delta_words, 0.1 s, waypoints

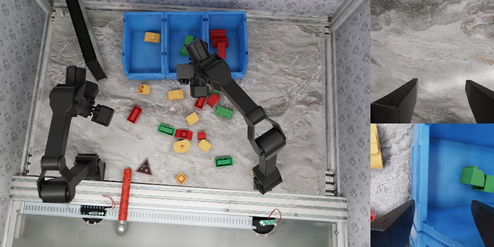R 30 1111 432, -25 89 39, -3 -41 91, 52. L -328 1098 269, -1 100 8, 94 4 -34, 46. Camera 1223, 0 98 20, 100 0 0

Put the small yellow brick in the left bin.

R right 25 up 6 near 32 cw 2 close 1 L right 26 down 7 away 17 tipaway 1 cw 15 tipleft 1 close 1
